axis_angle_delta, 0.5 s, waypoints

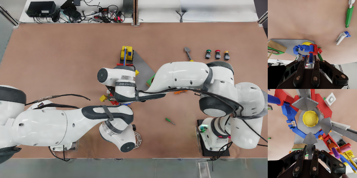R 294 51 155, 26 -35 -90, 78 62 -2, 26. L 128 116 145, 69 18 -71, -28 96 -3, 27. Camera -83 20 1058, 34 0 -94, 0 -100 0

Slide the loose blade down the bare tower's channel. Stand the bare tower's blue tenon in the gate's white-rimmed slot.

right position: -0.1 0.0 0.0; gripper: 3.8
left position: -0.1 -0.1 0.0; rotation: -0.22 0.96 -0.17 0.4; gripper: 2.6
